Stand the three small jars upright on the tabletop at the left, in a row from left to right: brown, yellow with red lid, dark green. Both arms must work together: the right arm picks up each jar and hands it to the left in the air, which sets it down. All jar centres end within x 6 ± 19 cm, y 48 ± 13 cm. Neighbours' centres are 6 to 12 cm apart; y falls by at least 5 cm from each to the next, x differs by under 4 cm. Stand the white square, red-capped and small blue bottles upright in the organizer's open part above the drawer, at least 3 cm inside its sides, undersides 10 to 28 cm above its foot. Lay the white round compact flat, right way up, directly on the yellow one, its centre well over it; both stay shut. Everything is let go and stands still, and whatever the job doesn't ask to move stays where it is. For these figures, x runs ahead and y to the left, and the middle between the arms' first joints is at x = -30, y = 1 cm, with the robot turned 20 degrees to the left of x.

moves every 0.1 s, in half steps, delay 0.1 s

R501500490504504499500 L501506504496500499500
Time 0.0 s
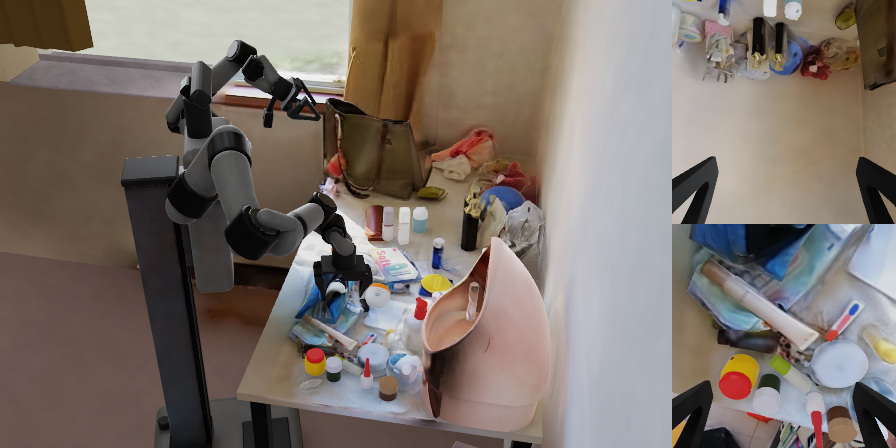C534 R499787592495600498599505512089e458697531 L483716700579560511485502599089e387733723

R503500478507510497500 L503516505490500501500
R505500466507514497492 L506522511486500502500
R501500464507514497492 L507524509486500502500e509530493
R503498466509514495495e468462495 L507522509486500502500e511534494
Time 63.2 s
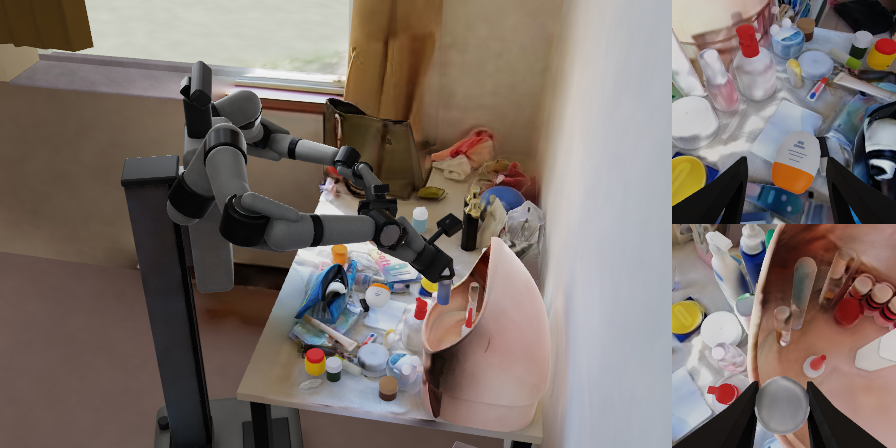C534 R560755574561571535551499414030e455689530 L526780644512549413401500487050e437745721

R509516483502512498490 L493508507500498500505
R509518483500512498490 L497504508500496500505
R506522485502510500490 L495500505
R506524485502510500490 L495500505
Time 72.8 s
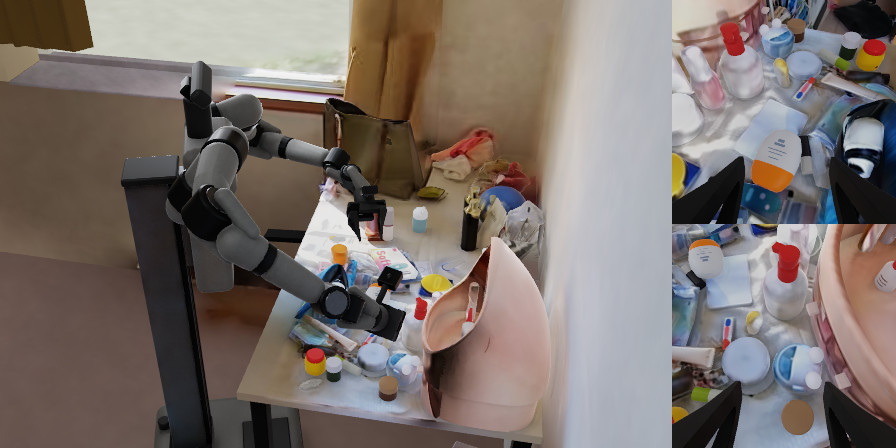C534 R526775555534570563588500452052e440684527 L519782644513548413401500485054e431745723

R484510486500484500500
R485510490500484500500
R483510489500480498500
R482512483500476498500
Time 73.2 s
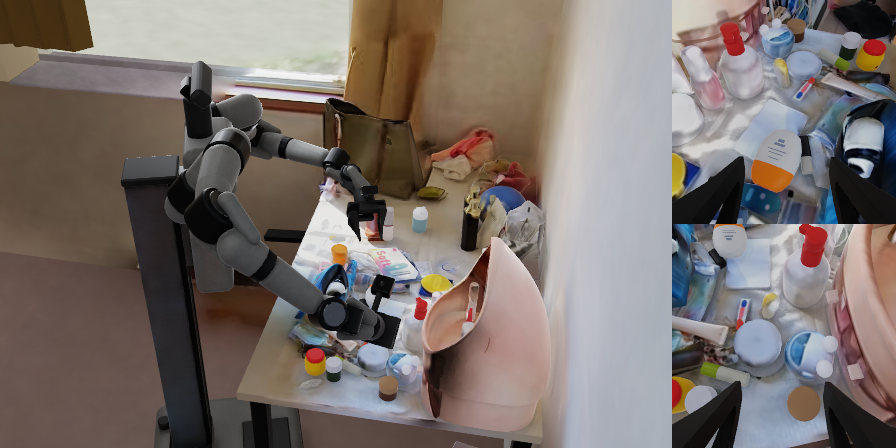C534 R522777552525570566593500464052e441685527 L519782644513548413401500485054e431745723

R486510486498482500500
R486510488498484500500
R483510489500480498500
R480514483500478500500
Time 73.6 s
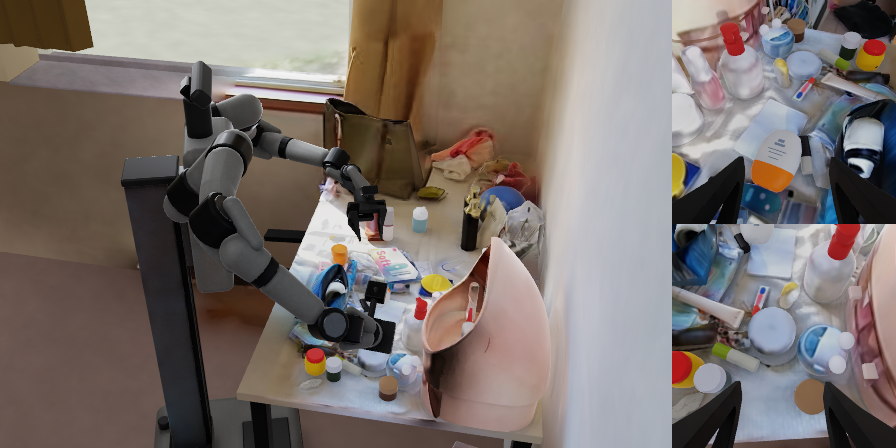C534 R518779550516570569597500478052e443688527 L519782644513548413401500485054e431745723

R484512487500482500500
R485510490500482498505
R484512487500480498505
R478516483498478500500
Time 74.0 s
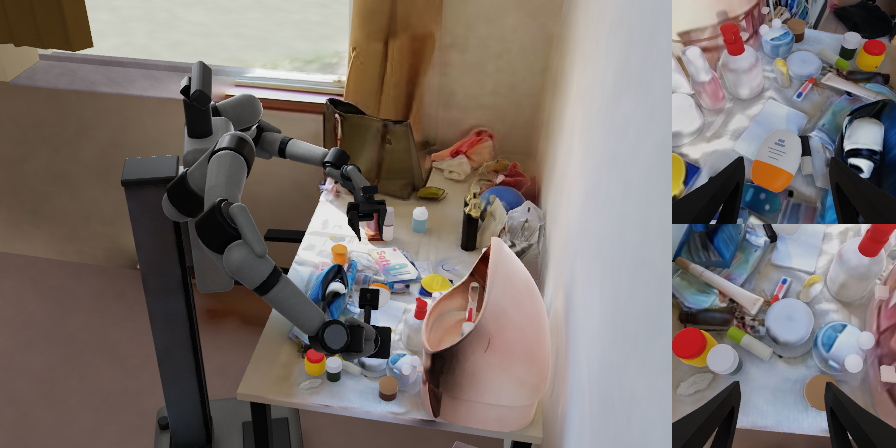C534 R514782547506570571600499492054e446691527 L519782644513548413401500485054e431745723

R484512487498482500500
R485510490500482500500
R484510487500480500500
R480516485500478500500
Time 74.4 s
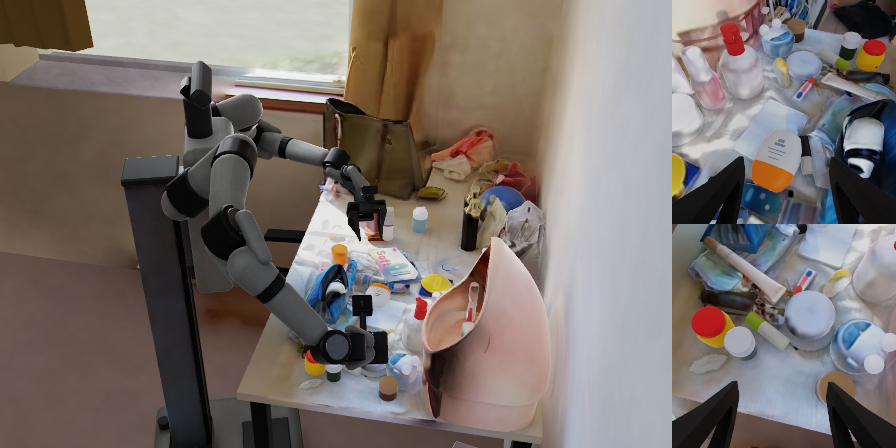C534 R510784545496570571600500506055e448694526 L519782644513548413401500485054e431745723

R483514489500482500500
R484516496500484500500
R484518498500484498500
R482520497500482498500
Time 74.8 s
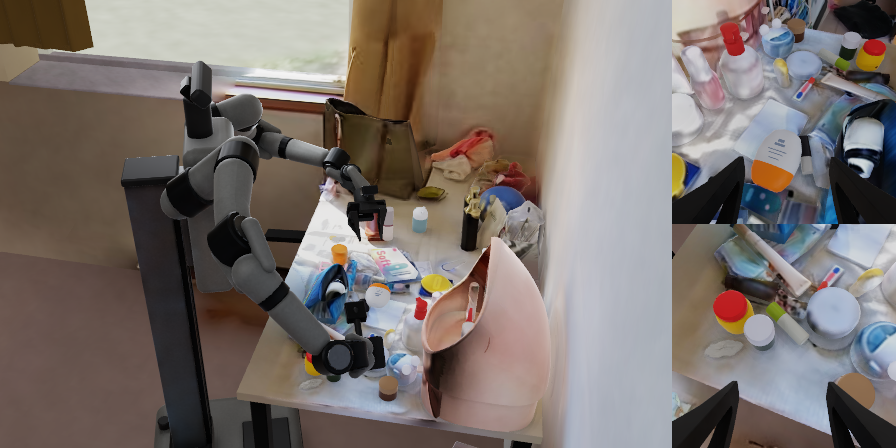C534 R506787543488570570599500517055e450698526 L519781644513548413401500485054e431745723

R482520497500482500500
R490512499500490500500
R495512505500496500500
R495512507498496498500
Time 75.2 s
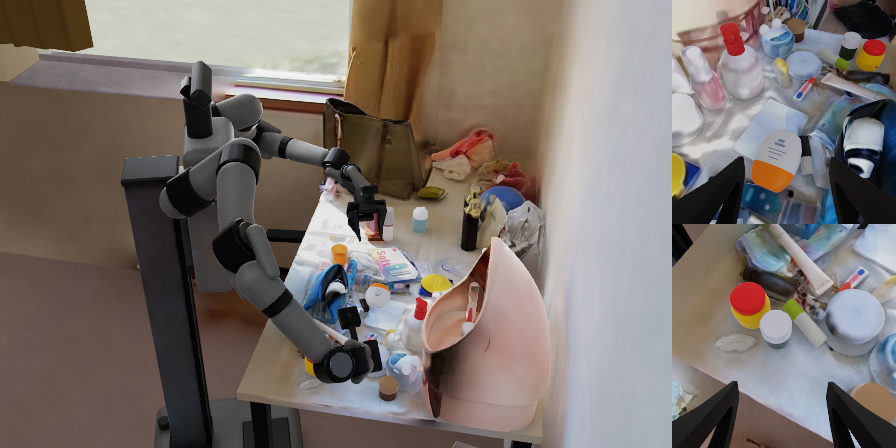C534 R503791543480570569596500527055e452702527 L519781644513548413401500485054e431745723

R495514509
R496512512502496498500
R494514511
R494514511
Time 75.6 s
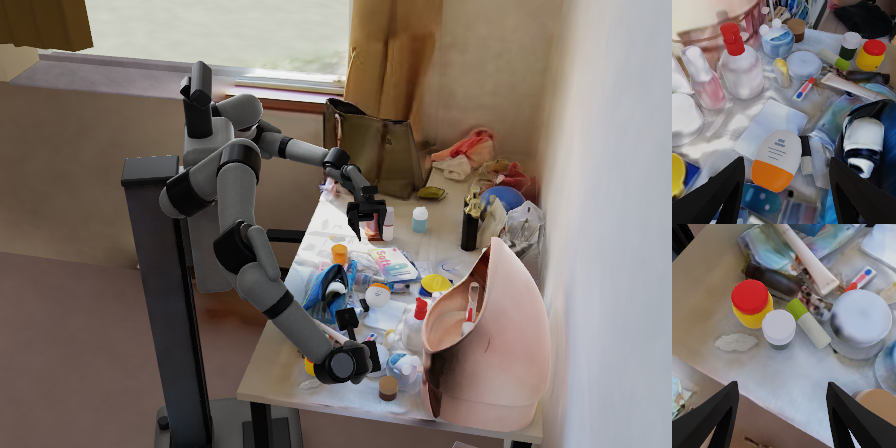C534 R501793544479570568595500530055e453703527 L519781644513548413401500485054e431745723

R497510506498498498500
R497508506
R499506508
R501504506502498500500
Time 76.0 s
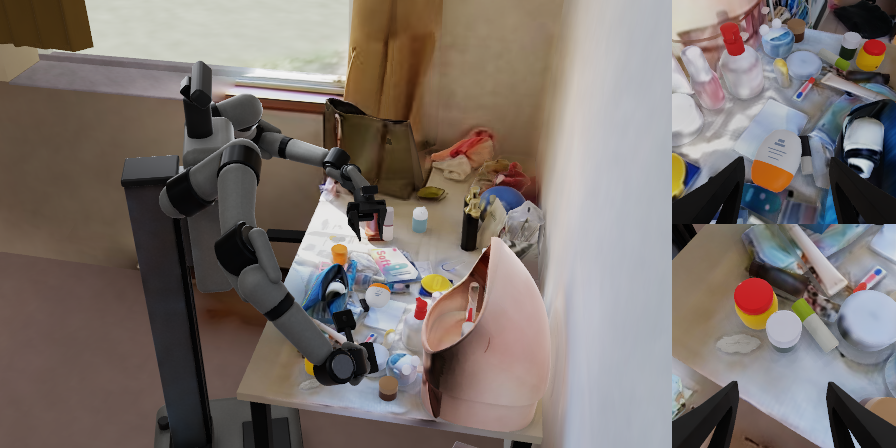C534 R500795545478571567595500532055e453704527 L519781644513548413401500485054e431745723

R501504506
R499506506
R501506504
R501506506
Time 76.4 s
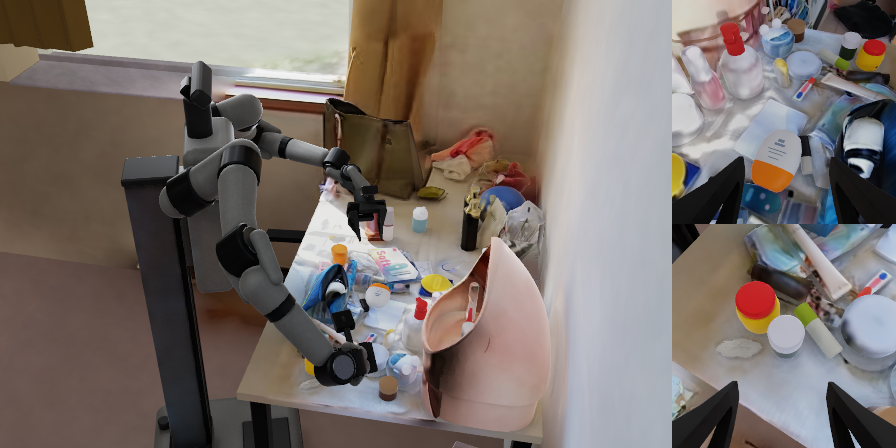C534 R499796547476570567594500533055e453704527 L519781644513548413401500485054e431745723

R501506508
R501506508
R499508508
R501508508
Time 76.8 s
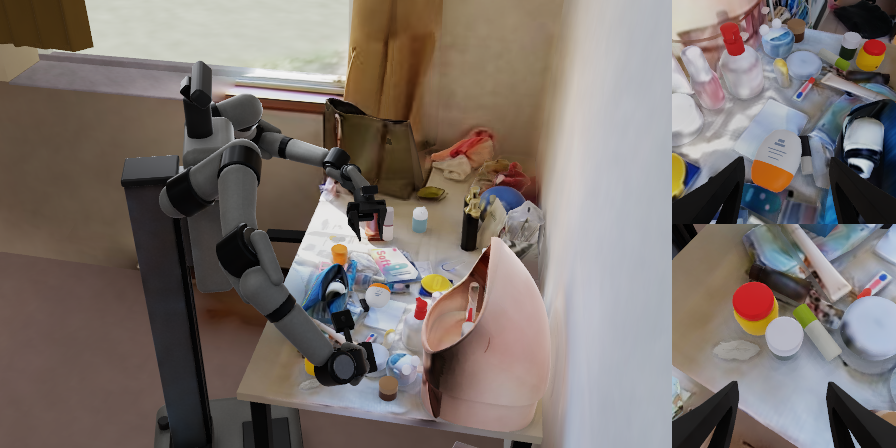C534 R499797547477570567594499533055e454705527 L519781644513548413401500485054e431745723

R499508508
R499506506
R502504502
hold
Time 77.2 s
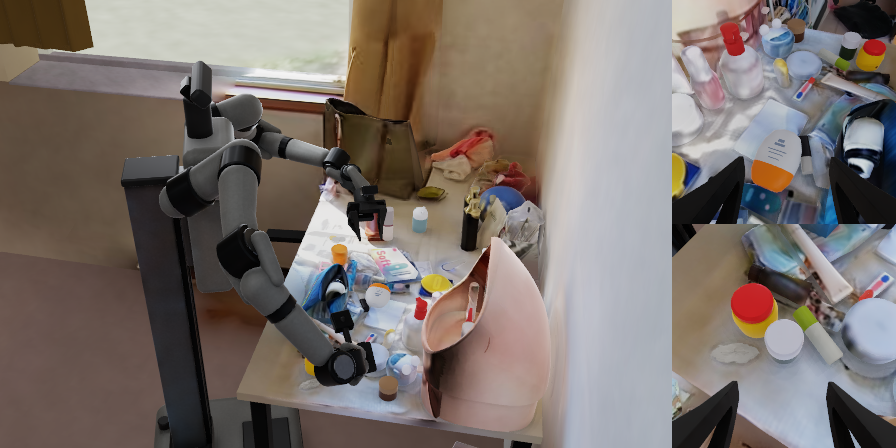C534 R499798549477570567594499533055e454705527 L519781644513548413401500485054e431745723

hold
hold
hold
R499508508
R493516517
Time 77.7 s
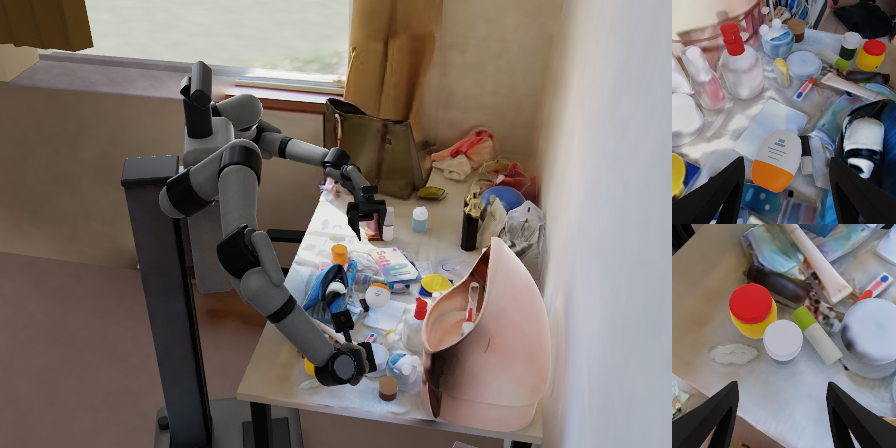C534 R499799549477570567594499533055e454705527 L519781644513548413401500485054e431745723

R491516521
R493518521
R495518519
R491522523
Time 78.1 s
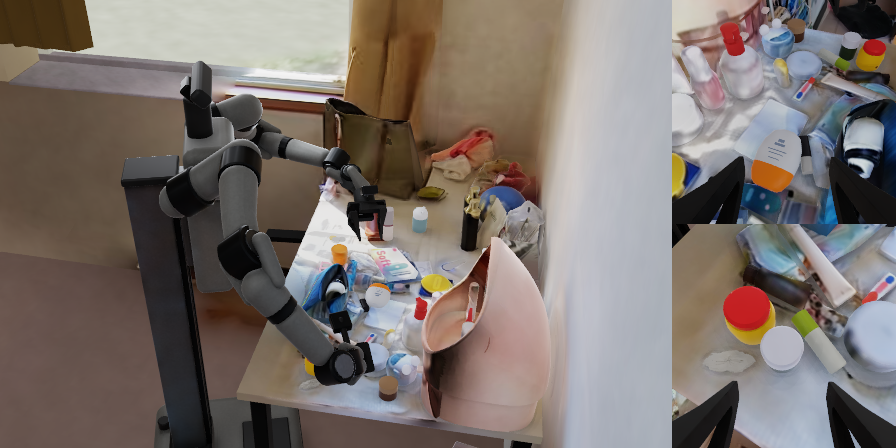C534 R498802552478571567595499533055e454706527 L519781644513548413401500485054e431745723

R490522525
R493516519
R495514518
R495518519
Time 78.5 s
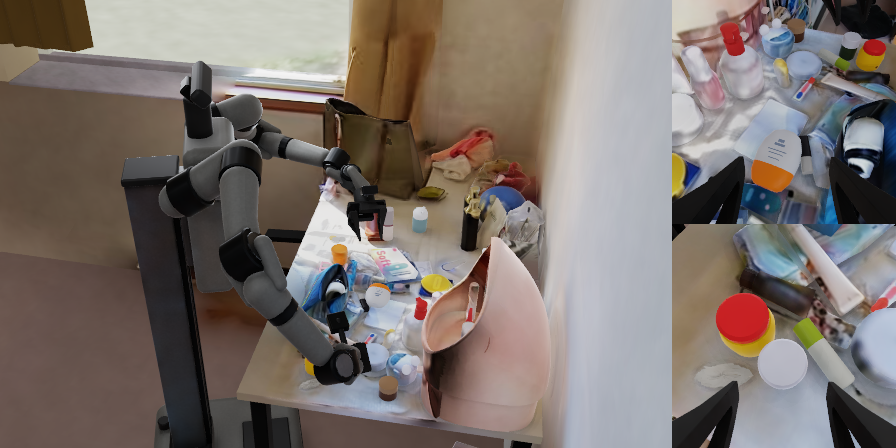C534 R497806556477570567594499533055e454708528 L519781644513548413401500485054e431745723

R493522523
R491518521
R493516517
R494516515
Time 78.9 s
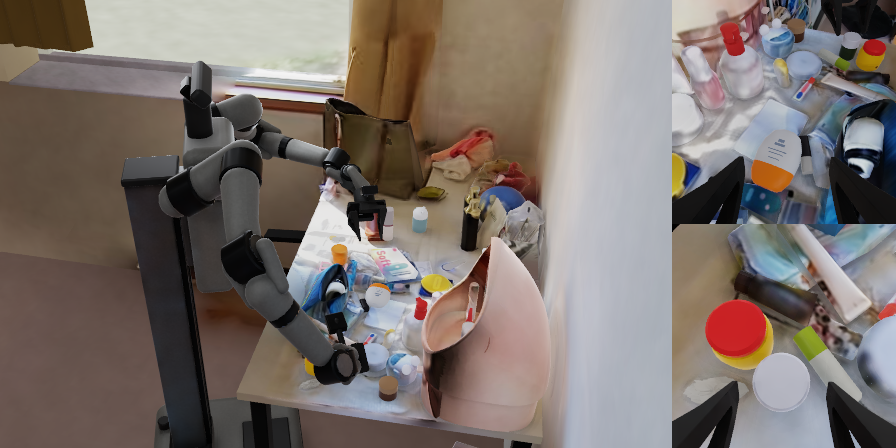C534 R496809559477570567594499533055e455709528 L519781644513548413401500485054e431745723

R496510514500500500492
R497504508500500500492
R500498502500500500484
R500498500500500500484
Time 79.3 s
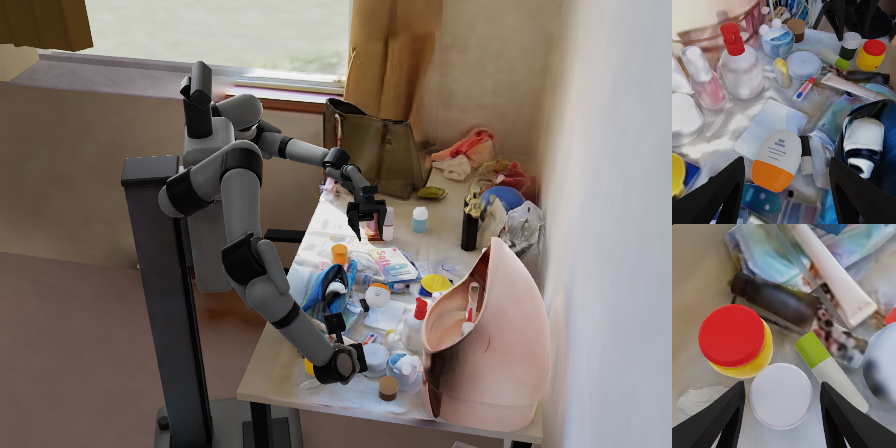C534 R495811561477570567595499533047e455710528 L519781644513548413401500485054e431745723

R500498500500500500484
R500498500500500500484
R500498500500500500492
R500500500500500500492
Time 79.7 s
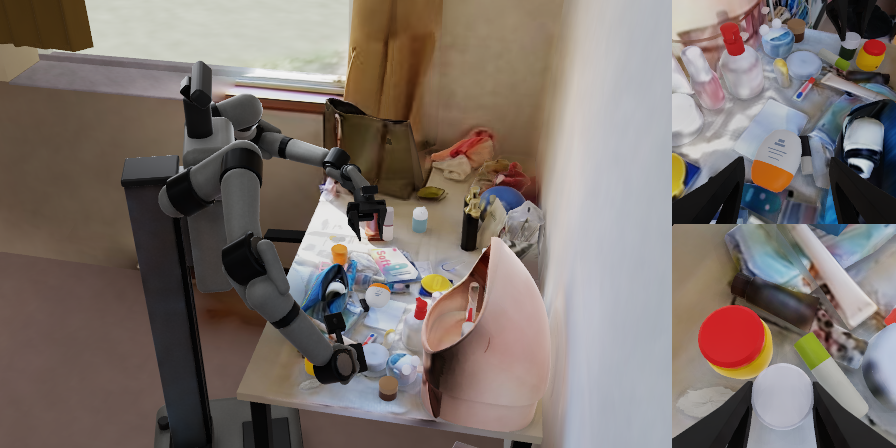C534 R495811561477570567594499533037e455710528 L519781644513548413401500485054e431745723

R500488500500500500492
R500476500
R502468498
R508464497
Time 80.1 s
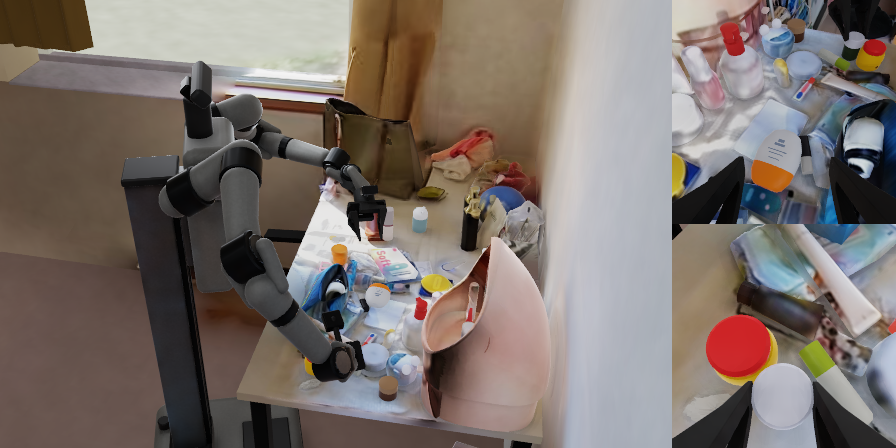C534 R494809562476570568594500533037e454708528 L519781644513548413401500485054e431745723

R506464501
R504466503
R506466501
R506466503
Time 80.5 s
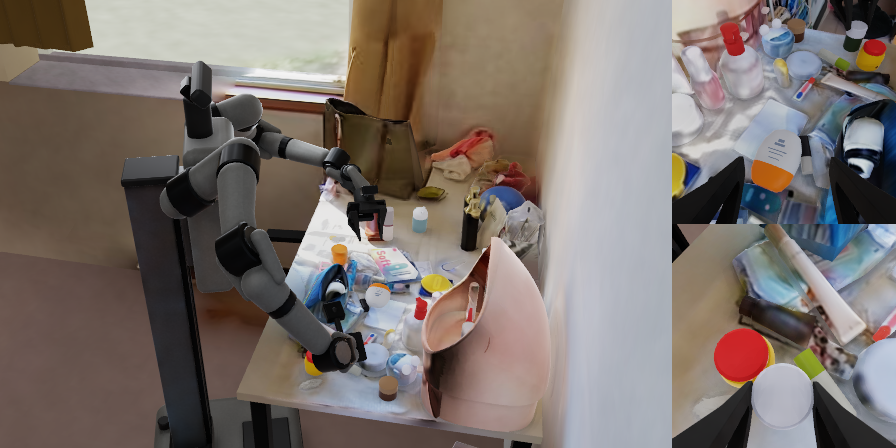C534 R494804563477570567594500533037e453704527 L519781644513548413401500485054e431745723

R506466503
R506470503
R509472507500502498490
R508474513
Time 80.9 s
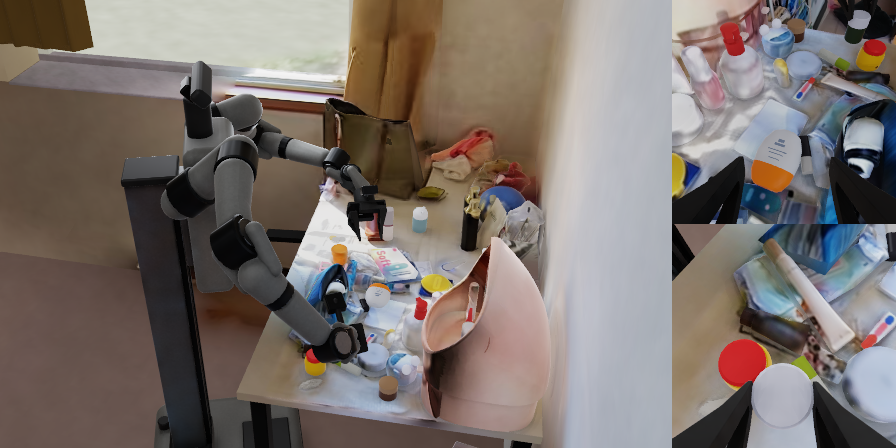C534 R495798564477570567595500533037e451699527 L519781644513548413401500485054e431745723

R510472518
R512472516500502500490
R510472516
R508474517
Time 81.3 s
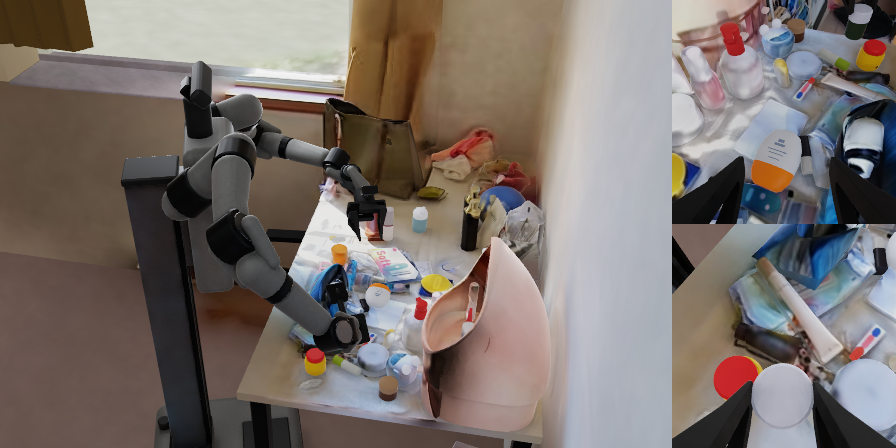C534 R496794568478570568595500532037e450696527 L519781644513548413401500485054e431745723

R506480511
R508482513
R510482516500502500490
R511478524
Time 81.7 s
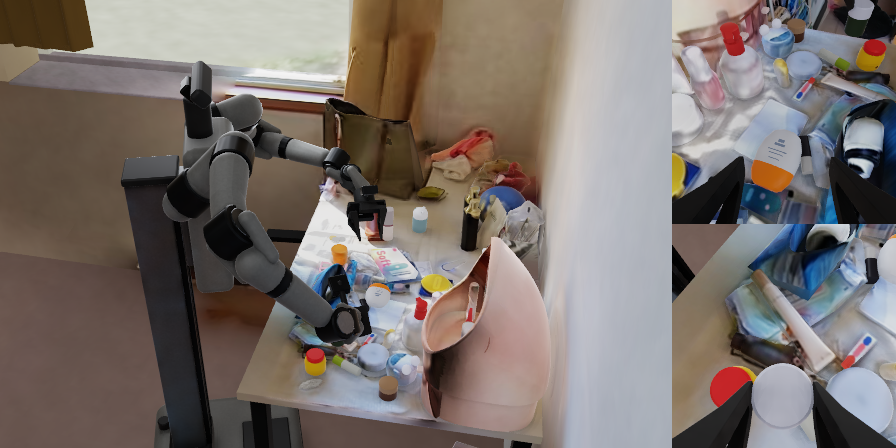C534 R497790571478570568595500531037e449694527 L519781644513547413401500485054e431745723

R511476522500502498490
R510478518
R511480520
R511482522
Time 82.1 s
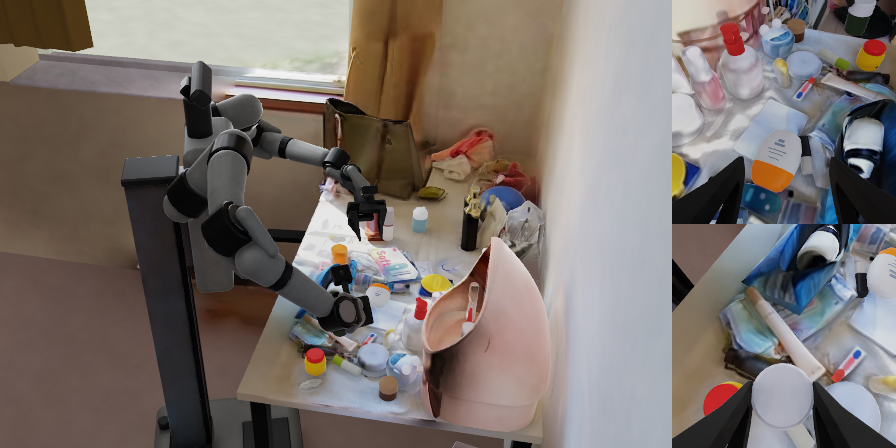C534 R498787575478570568595500531037e448692527 L519781644513547413401500485054e431745723

R510480526500502500490
R512480526
R513482524
R513484524500502498490
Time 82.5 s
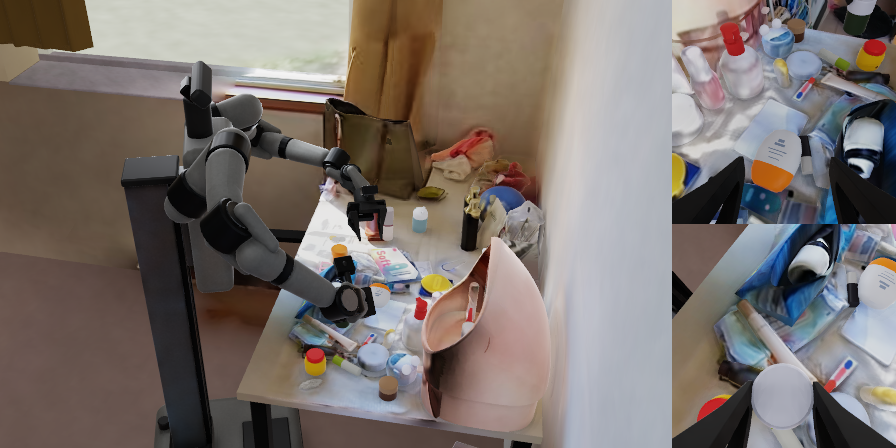C534 R500784579479571568596501529037e448691528 L519781644513547413401500485054e431745723

R512484526
R514484530502502498490
R516484531
R514486528
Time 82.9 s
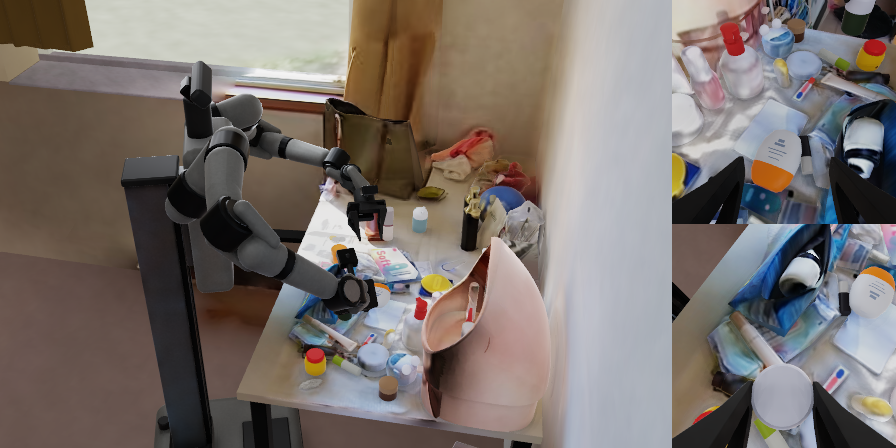C534 R501782583480571568596501528037e448690528 L519781644513547413401500485054e431745723

R514486530503502496490
R514488530
R514488530502502498490
R513488532
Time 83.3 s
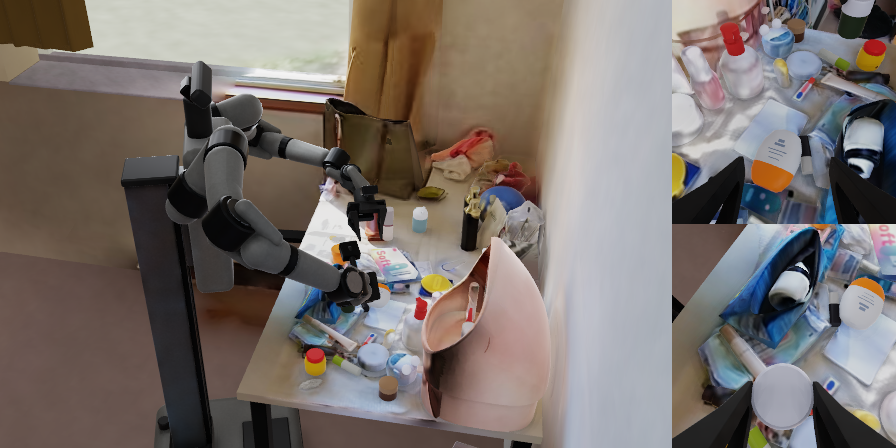C534 R503781588481571568596500527037e448690528 L519781644513547413401500485054e431745723

R514490530500502498490
R516490531
R516492531502502498490
R515492533
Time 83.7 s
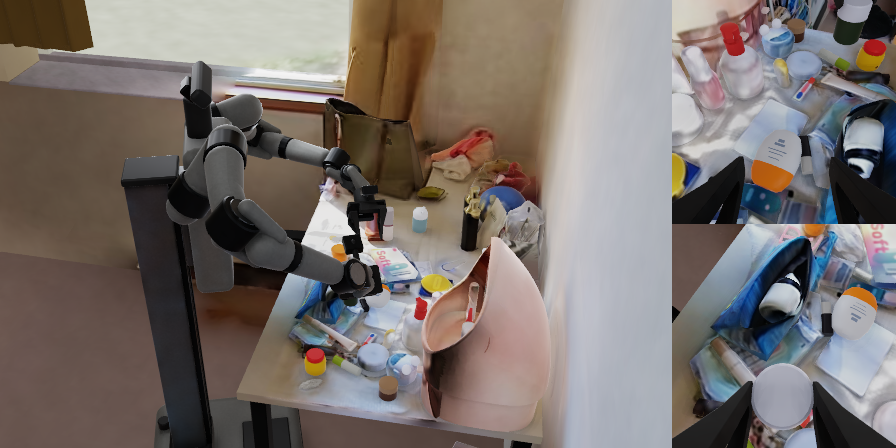C534 R505780594482571568597500526037e450691529 L519781644513547413401500485054e431745723

R515492535502502498490
R513490532
R514490530500502498490
R516492531
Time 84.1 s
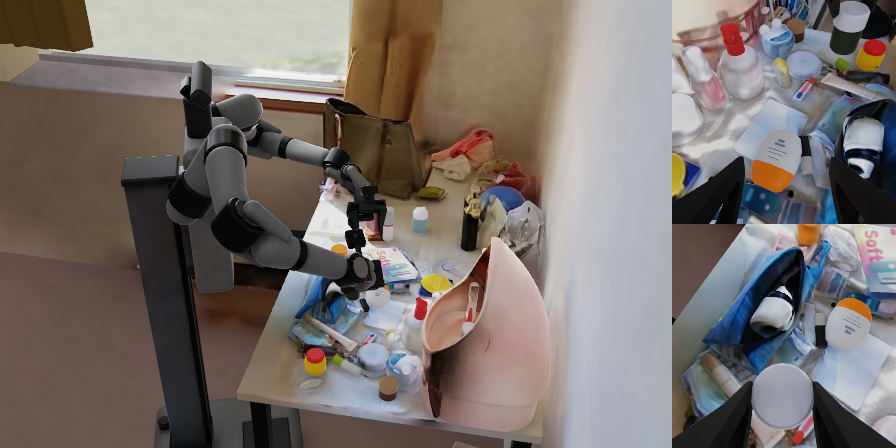C534 R506780599482571568597501524037e452692530 L519781644513547413401500485054e431745723

R517492535503502496490
R517490535
R516490531502502498490
R518490531
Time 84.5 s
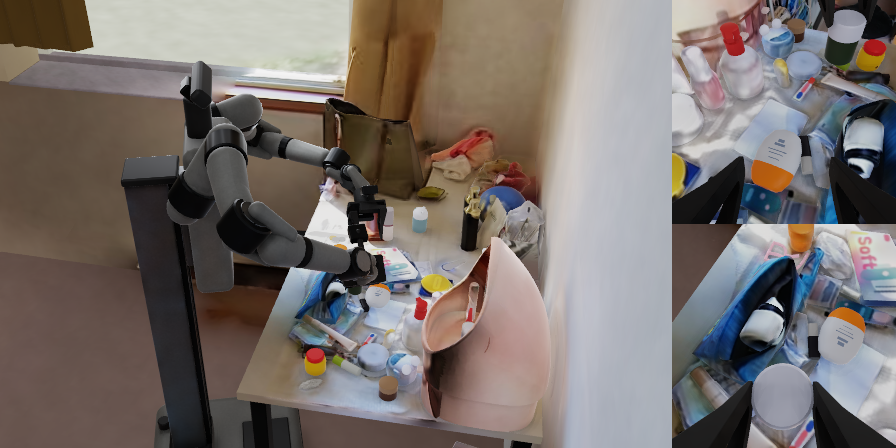C534 R508780605483571569597501523037e455693531 L519781644513547413401500485054e431745723

R517490533
R517488535503502496490
R517488535
R518488531
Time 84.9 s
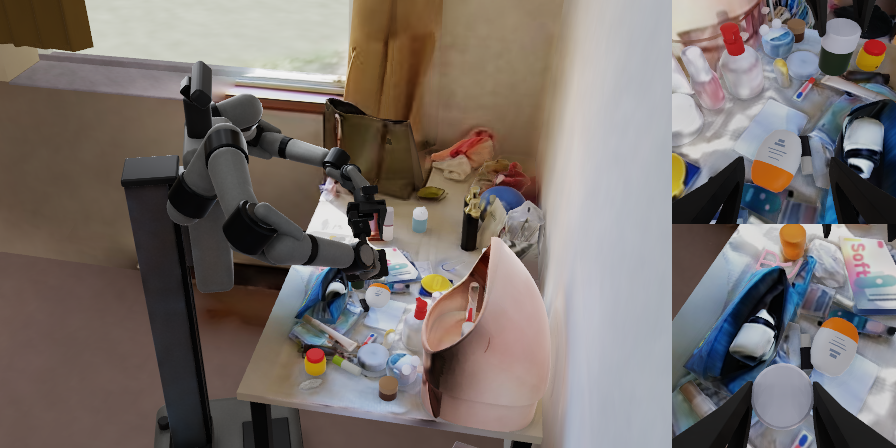C534 R510780610484571569598501522037e457695532 L519781644513547413401500485054e431745723

R517490533501502496490
R517490533
R517488535
R517488535502502498490
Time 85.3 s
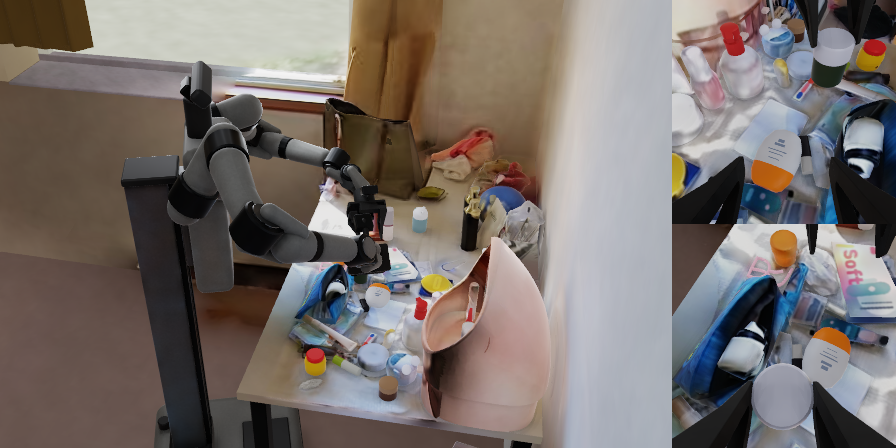C534 R512780615485571569598501521037e460696533 L519781644513547413401500485054e431745723

R518490531
R518490531e514516504
R518490531503502496490e514516504
R513492534
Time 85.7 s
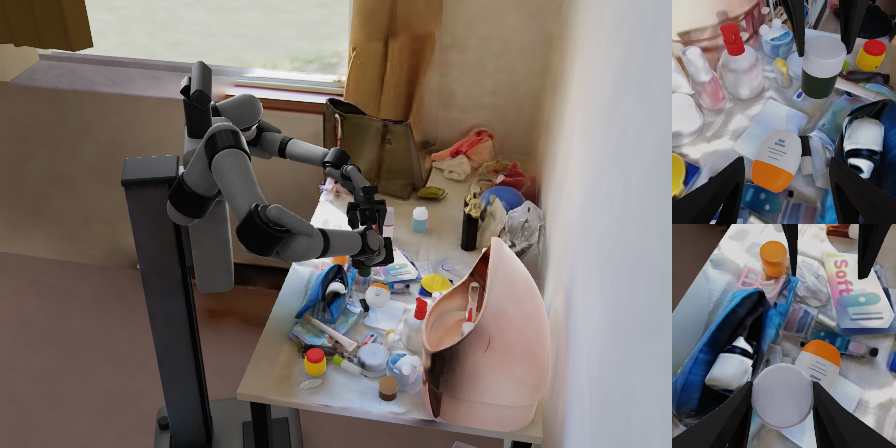C534 R515778621487571569598500519037e463698535 L519781644513547413401500485054e431745723

R508502531502502500490
R510498530
R510496526
R513496522
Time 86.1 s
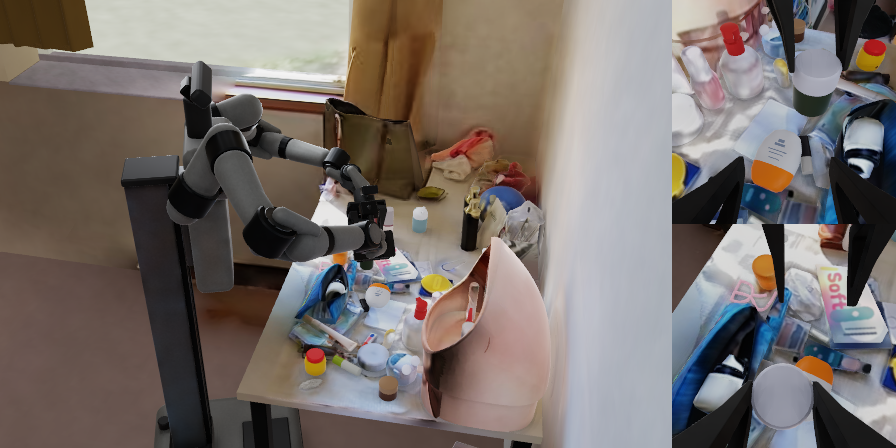C534 R515778627487570570598500519037e466700536 L519781644513547413401500485054e431745723

R517494521500504498490
R515494520
R514494518
R514494516
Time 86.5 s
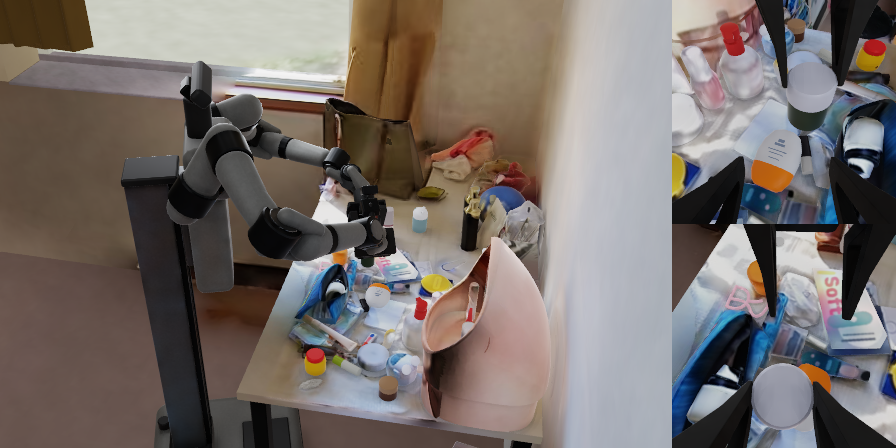C534 R516778630487571569598500518037e468702538 L519781644513547413401500485054e431745723

R514494514
R514494514
R512492514
R511494510
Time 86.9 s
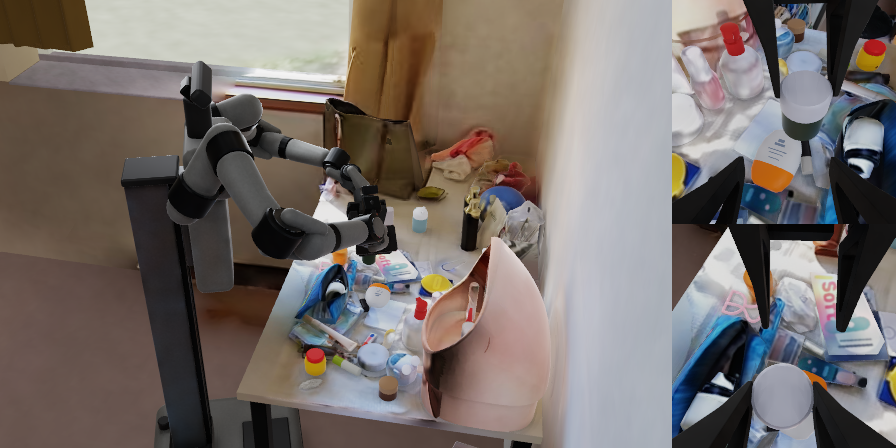C534 R517778633487571569598500518037e469702539 L519781644513547413401500485054e431745723

R511494508502504498490
R513494508
R513492510
R512492514
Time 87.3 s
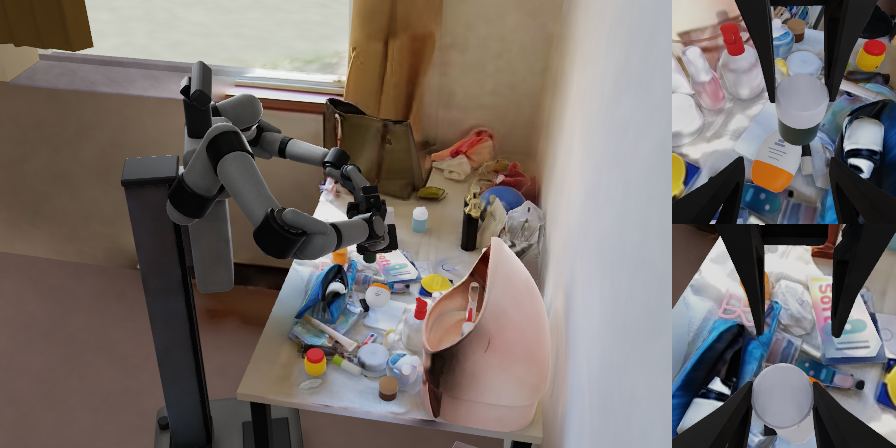C534 R518778634488571570599500517037e470703540 L519781644513547413401500485054e431745723

R512494512
R512494512
R512494512
R512494512
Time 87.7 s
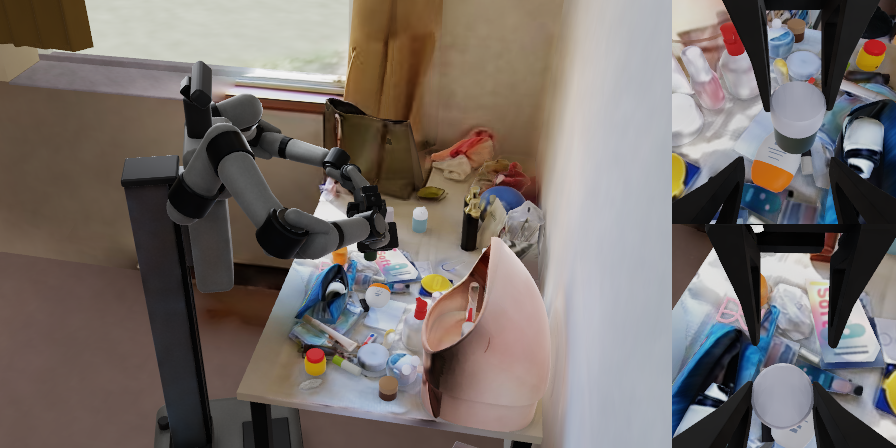C534 R518778636488571570599500517037e471704541 L519781644513547413401500485054e431745723

R512492512
R511494508
R510494503
R510494501
